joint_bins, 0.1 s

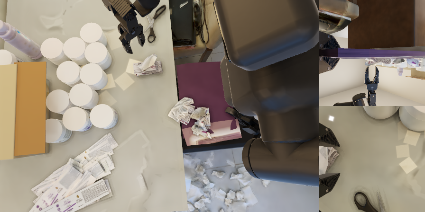R joints -59 -72 84 -129 -166 -25 -71, 321 -250 90, -4 6 -100, -84 -55 0, 51. L joints 53 12 -25 -59 72 -14 -83, -88 60 -11, 78 -62 0, 0 0 100, 10. Camera 249 165 880, -1 -17 -99, -100 7 0

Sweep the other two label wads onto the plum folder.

128 128 127 128 128 128 128 122 128 128 128 128 128 128 128 0
